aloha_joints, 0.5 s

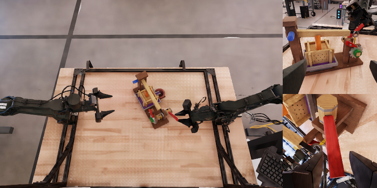R joints 14 47 20 -9 17 141, -15 -183 139, 11 82 -57, -68 -36 -64, 30. L joints 4 36 12 10 -9 -2, 43 177 200, 21 -95 -22, -98 -21 -1, 78. Camera -298 5 1043, 43 1 -90, 1 -100 -1
[0.070, 0.628, 0.213, 0.178, -0.152, -0.028, 0.98, 0.239, 0.826, 0.343, -0.165, 0.292, 2.459, 0.38]

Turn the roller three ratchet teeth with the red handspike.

[0.070, 0.628, 0.213, 0.178, -0.152, -0.028, 0.99, 0.340, 0.601, 0.414, -0.487, 0.364, 2.543, 0.39]
